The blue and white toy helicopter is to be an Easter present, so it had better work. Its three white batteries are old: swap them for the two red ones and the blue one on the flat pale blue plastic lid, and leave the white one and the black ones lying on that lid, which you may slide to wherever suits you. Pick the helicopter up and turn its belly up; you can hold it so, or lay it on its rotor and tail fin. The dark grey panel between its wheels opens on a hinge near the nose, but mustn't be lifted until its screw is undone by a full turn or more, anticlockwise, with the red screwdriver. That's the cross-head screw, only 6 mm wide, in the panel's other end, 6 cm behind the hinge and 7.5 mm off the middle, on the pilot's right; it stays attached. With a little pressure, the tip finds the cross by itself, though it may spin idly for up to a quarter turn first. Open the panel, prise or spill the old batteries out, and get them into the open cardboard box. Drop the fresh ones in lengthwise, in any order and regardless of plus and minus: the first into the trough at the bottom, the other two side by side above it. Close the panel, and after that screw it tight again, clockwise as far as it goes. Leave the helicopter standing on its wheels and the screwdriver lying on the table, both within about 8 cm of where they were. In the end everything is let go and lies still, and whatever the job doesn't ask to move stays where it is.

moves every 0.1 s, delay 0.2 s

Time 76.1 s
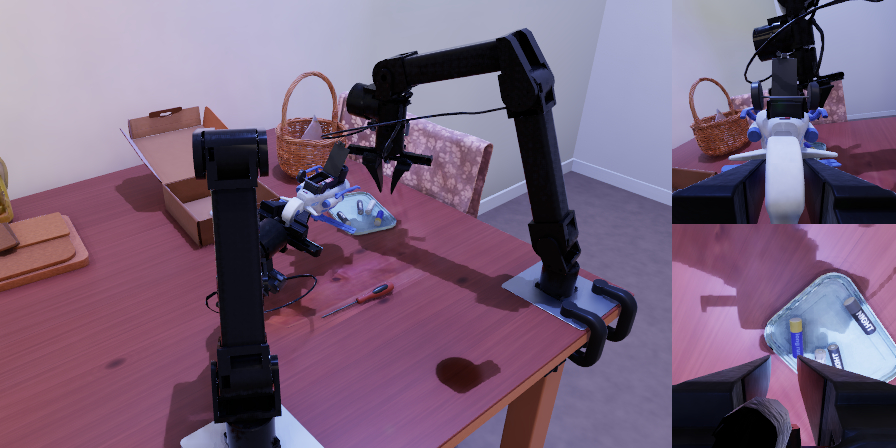C530 R525641525499600503405499530021 L488627486551495586584523451024

R496508505
R497503503
R500502501
hold
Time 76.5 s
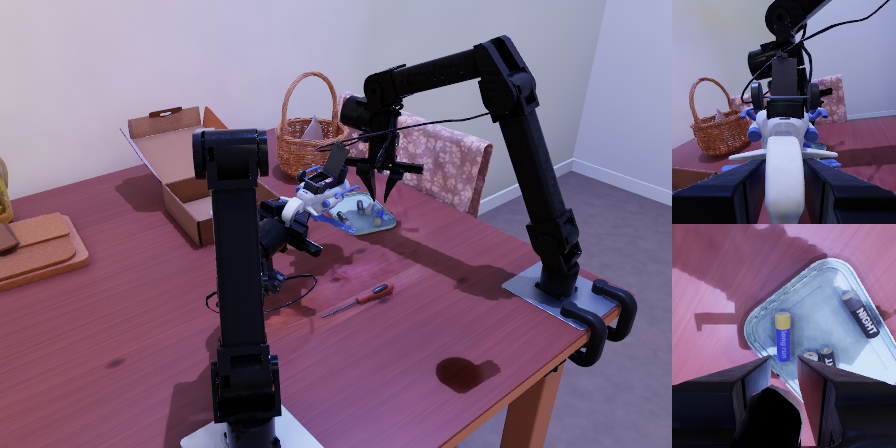C530 R523648530500600500403500525021 L488627486551495586584523451024

hold
hold
hold
R500505501
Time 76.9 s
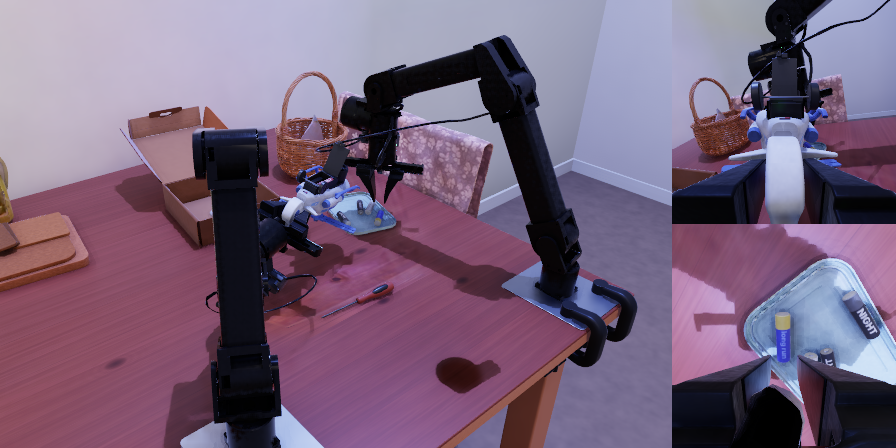C530 R523648530500600500403500525021 L488627486551495586584523451024

R500508501
R500516501
R500520501
R500519501
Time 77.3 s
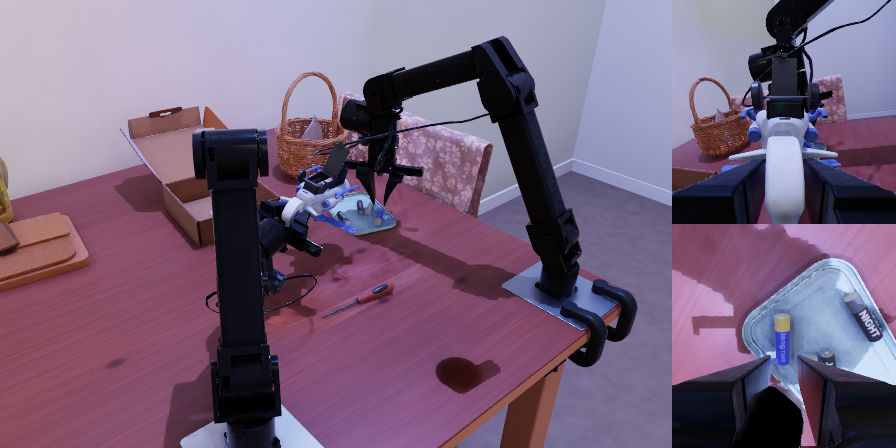C530 R523651530500600500403500524021 L488627486551495586584523451024

R499516501
R499510502
R500507501
R500503501500500500486
